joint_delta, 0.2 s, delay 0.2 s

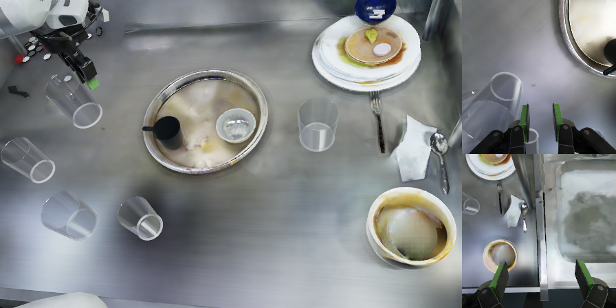R joints -3 -64 -7 -160 -3 125 -7, 346 -361 404, 49 0 -87, 1 -100 0, 87. L joints 23 21 -3 -108 1 132 55, 610 519 176, 7 1 -100, -57 -82 -4, 33. Camera 0 -1 721, 57 21 -79, 13 -98 -17

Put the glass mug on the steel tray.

L525498526483498559493499
